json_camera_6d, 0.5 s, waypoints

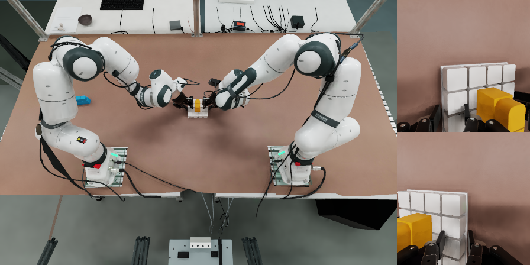R 52 -157 1243, -42 35 84, 91 15 39, 37. L -61 -157 1245, 43 35 83, 90 -18 -39, 37. Camera 1109, -1 -39 -92
{"right": {"position": [0.052, -0.157, 1.243], "rotation": [-0.008, -0.923, 0.384, 0.907, 0.155, 0.391], "gripper": 0.037}, "left": {"position": [-0.061, -0.157, 1.245], "rotation": [-0.009, -0.919, 0.393, 0.903, -0.176, -0.391], "gripper": 0.037}}

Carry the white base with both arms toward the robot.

{"right": {"position": [0.050, -0.156, 1.253], "rotation": [0.002, -0.921, 0.389, 0.907, 0.166, 0.388], "gripper": 0.037}, "left": {"position": [-0.062, -0.153, 1.254], "rotation": [-0.010, -0.920, 0.392, 0.902, -0.177, -0.393], "gripper": 0.037}}
